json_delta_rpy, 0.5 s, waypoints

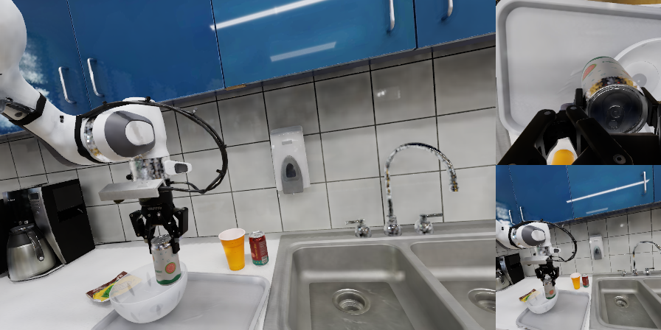R 417 -27 201, -3 2 -100, 1 100 2, 58. Camera -64 -371 430, 97 23 -11, 21 -97 -15

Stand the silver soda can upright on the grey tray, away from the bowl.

{"arm": {"position": {"x": -6.6, "y": -105.3, "z": -59.5}, "rotation": {"roll": -1.3, "pitch": -1.3, "yaw": 0.5}, "grip": 0.21}}
